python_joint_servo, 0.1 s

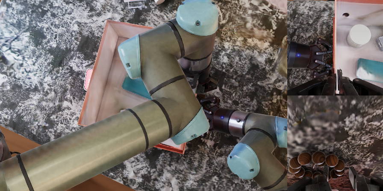R joints 66 -72 126 -119 -53 -127, 451 -127 30, -7 69 -72, -100 -10 0, 42. L joints 50 -73 93 -110 -109 -48, 484 -91 193, -22 -23 -95, -18 96 -20, 4. Camera 305 -24 959, 15 7 -99, 42 -91 0
right.servo_j([1.149, -1.251, 2.192, -2.080, -0.920, -2.223])
right.gripper.move(0.042)
left.servo_j([0.880, -1.269, 1.621, -1.918, -1.903, -0.835])
left.gripper.move(0.004)

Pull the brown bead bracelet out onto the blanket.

right.servo_j([1.155, -1.244, 2.199, -2.096, -0.918, -2.216])
left.gripper.move(0.000)
